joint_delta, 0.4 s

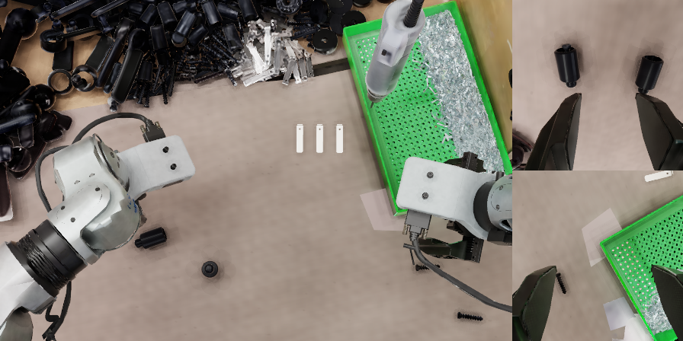R joints -74 -72 62 -13 42 42 48, 279 -127 97, 12 41 -90, 97 -23 2, 69. L joints -70 64 -61 -4 -7 73 -69, 275 212 53, -1 -1 -100, -88 -47 1, 41. Camera 142 8 852, 22 7 -97, 6 -100 -6

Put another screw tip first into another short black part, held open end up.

R466533566408366601558501 L507517510396490556504501
